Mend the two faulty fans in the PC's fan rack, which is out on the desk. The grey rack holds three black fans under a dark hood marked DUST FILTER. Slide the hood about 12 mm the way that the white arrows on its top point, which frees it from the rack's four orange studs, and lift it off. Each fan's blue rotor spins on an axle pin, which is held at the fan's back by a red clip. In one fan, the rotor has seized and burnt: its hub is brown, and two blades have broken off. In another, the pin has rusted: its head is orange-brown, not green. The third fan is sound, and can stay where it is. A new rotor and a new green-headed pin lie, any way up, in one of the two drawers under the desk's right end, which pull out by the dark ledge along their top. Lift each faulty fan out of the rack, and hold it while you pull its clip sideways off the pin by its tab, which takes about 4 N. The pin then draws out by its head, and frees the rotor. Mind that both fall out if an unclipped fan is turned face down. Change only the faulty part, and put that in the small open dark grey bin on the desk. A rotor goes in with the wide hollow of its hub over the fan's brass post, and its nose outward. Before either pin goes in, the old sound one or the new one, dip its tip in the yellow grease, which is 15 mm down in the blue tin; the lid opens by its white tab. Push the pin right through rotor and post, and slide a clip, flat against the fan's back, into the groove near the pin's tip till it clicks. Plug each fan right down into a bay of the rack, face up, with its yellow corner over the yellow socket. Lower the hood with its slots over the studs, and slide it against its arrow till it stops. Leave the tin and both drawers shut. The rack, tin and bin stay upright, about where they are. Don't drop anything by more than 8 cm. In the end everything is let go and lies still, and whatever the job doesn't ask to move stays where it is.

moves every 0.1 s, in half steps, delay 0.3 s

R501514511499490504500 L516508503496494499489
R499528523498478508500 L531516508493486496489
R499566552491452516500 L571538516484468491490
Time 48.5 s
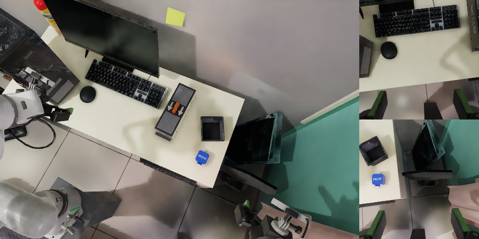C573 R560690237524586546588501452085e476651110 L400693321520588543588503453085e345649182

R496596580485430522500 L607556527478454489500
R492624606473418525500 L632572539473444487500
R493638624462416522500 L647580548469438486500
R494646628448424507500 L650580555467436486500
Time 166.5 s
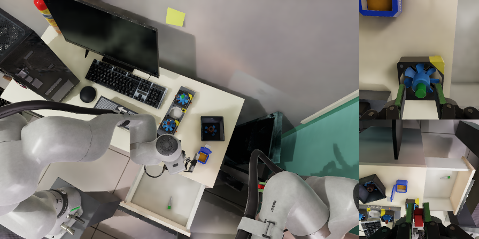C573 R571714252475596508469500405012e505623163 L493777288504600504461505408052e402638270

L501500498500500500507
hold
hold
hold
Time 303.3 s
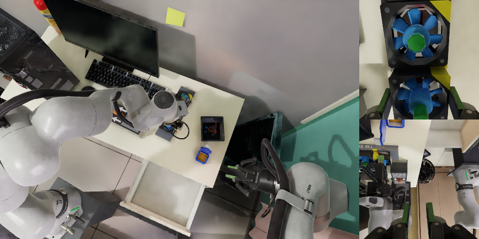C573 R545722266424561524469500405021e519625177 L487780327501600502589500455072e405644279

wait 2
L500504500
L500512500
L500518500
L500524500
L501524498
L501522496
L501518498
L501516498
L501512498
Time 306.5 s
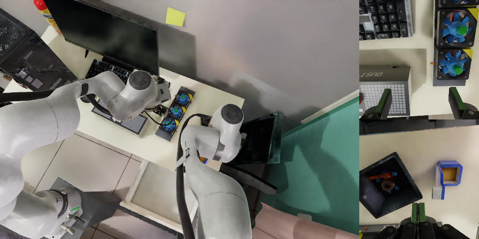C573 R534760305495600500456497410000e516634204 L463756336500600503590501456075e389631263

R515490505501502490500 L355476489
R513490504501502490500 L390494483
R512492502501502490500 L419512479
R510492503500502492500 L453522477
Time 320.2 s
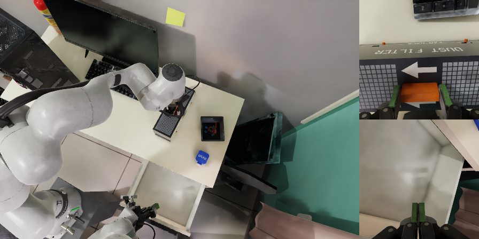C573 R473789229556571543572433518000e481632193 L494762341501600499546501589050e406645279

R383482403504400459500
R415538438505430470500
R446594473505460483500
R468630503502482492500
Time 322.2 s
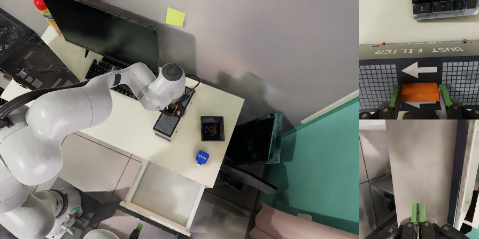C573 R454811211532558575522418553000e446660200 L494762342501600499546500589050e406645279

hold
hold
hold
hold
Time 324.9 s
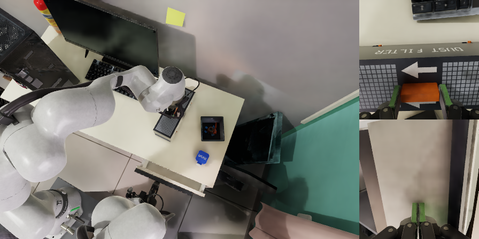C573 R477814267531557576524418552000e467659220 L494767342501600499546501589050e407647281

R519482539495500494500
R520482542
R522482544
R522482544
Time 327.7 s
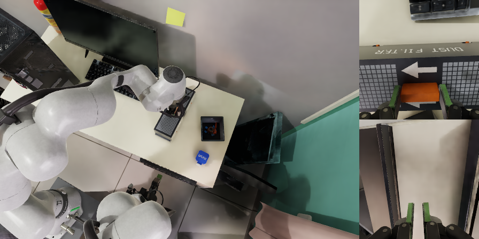C573 R474815263530559575522419555023e468659221 L495767343501600499545501589050e408648281

R502476465504506499514 L508498515
R506476475504506499500 L508498515
R507478477504506499500 L508498515
R507478477502506501500 L508498515
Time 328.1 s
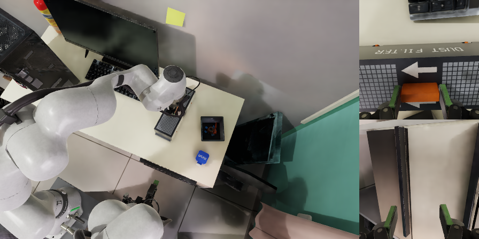C573 R471814257530559575521419555060e465658219 L495767343501600499545501589050e408648281

R507478477 L508498515
R507478477 L509498513
R504480480 L509498513
R502482488 L509498513
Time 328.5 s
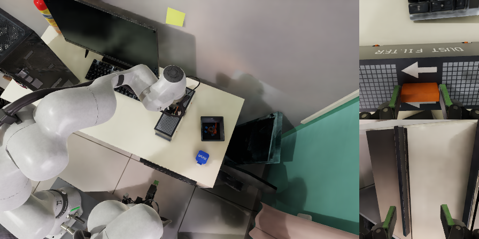C573 R471814257531558575521419554060e465658218 L495767343501600499545501589050e408648281

R499488496 L509498513
R500494500 L509498513
L509498513
R501504503 L509498513
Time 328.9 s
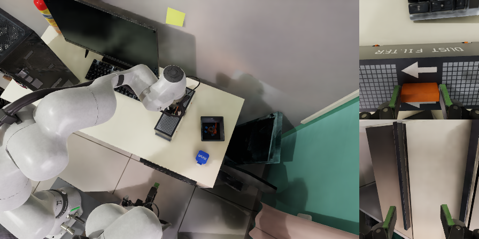C573 R472811254532558575523418553060e465656217 L495767343501600499545501589050e408648281

R501506503 L509498513
R499506502 L509498513
R499506502 L509498513
R501506503 L509498513
R499506502 L509498513
R499506502 L509498513
R499506502 L509498513
R499506502 L508498515
R499506502 L509496518
R499506502 L509496518
R502506501 L509496518
R502506501 L510496516
R502506501 L508496515
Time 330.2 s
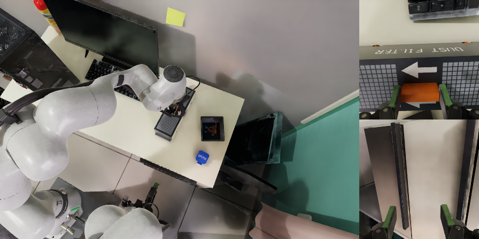C573 R472811254532557575523418553060e465655216 L495767343501600499545501589050e408648281

R502506501 L508496515
R502506501 L509496513
R500504500 L509496513
L509496513
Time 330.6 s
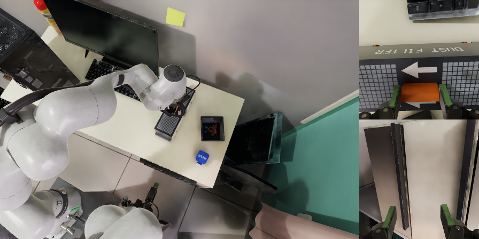C573 R472811254532557575523418553060e465656216 L495767344501600499545501589050e408648282

L509496513
L509496513
L509496513
L509496513
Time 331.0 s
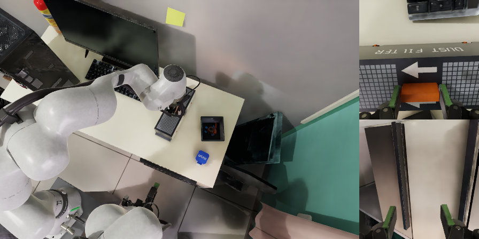C573 R472812254532558575523418553060e465656217 L495767344501600499545501589050e408649282

L509496513
L510498516
L512500516
L512500516
L512500516
L510500514
L510500514
L510500514
L510500514
L510500514
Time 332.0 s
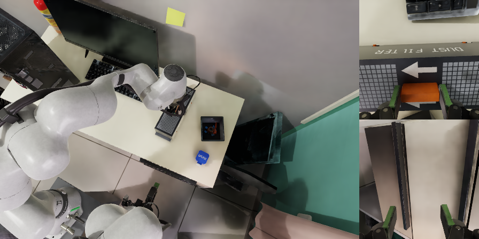C573 R472812254532558575523418553060e465656217 L496767344501600499545501589050e408649282

L509500513
L509500513
L509500513
L509500513
L509500513
L509500513
L509500513500502500524
L509500513500502500524
L509500513500502500524
L511498512501502498518
L515466513503502499506
L512436510
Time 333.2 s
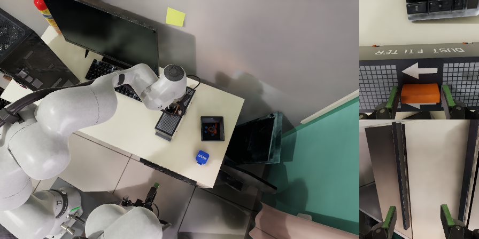C573 R472812254532558575523418553060e465656217 L495768344500600498545501589063e408649282

L507404504
L499382497
L495380490
L493382487
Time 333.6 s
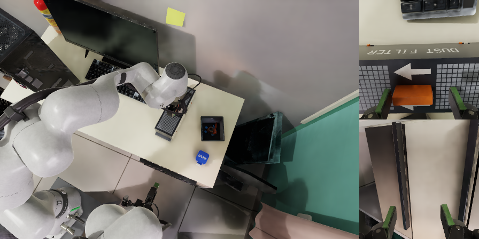C573 R472812254532558575523418553060e465656217 L497768346501600499544501590075e409651283

L491408482
L491432481
L492456479497504497500
L494470479497504497500
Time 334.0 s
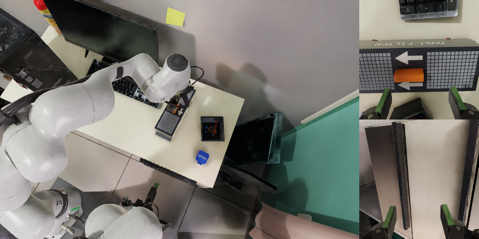C573 R472812254532558575523418553060e465656217 L498753348500600501544499590075e408647280

L493476481497506497500
L493478481496506499500
L493478481496504499500
L493478481496504499500
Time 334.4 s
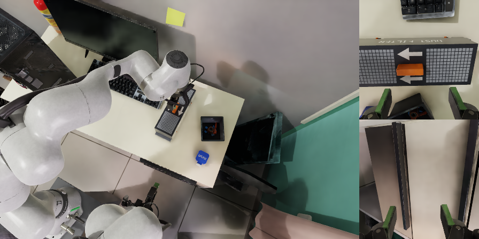C573 R472812254532558575523418553060e465656217 L498750348500600501543499590075e407646279

L492478485
L491482489
L490490493
L489498495
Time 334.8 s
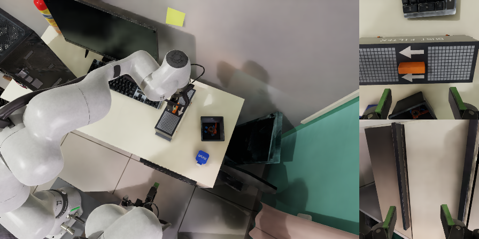C573 R472811255532558575523418553060e465656217 L498749347501600499545500589075e406645278

L493504496
L497506497
L500504500
hold
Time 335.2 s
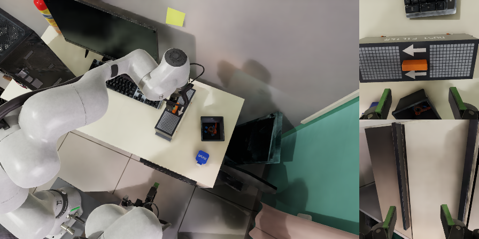C573 R472812255532558575523418553060e465656217 L497747346501600499545501589075e405644278

L503500503
L505500504
L505500504
L505500504
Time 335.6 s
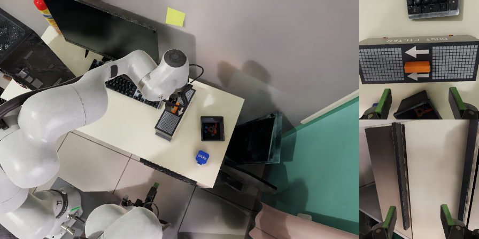C573 R472812255532558575523418553060e465656217 L496747345500600499545501589075e405644277

L503500503
hold
hold
hold
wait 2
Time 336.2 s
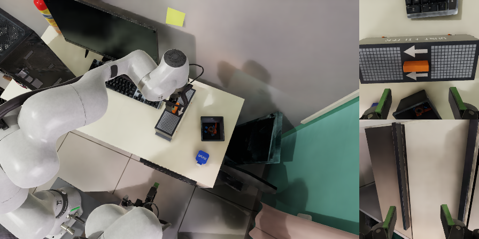C573 R472812255532558575523418553060e465656217 L497747346501600499545501589075e405644277

hold
hold
hold
hold
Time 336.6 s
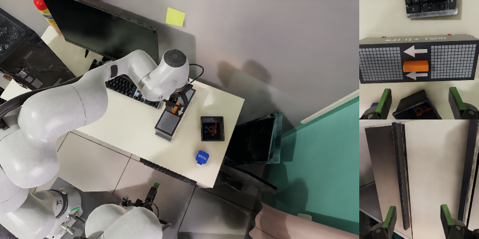C573 R472812254532558575523418553060e465656217 L497747346501600499545501589075e405644277

hold
hold
hold
hold
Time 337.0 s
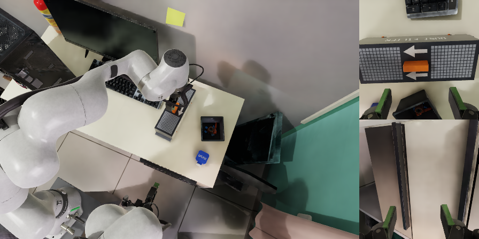C573 R472811254532558575523418553060e465656216 L497747346501600499545501589075e405644277

hold
hold
hold
hold
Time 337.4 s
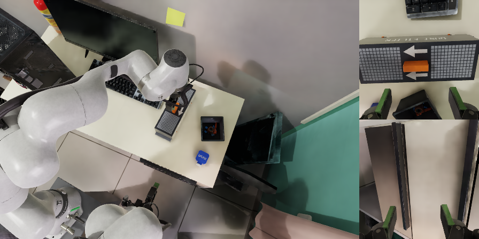C573 R472811254532558575523418553060e465656216 L497747346501600499545501589075e405644277

done
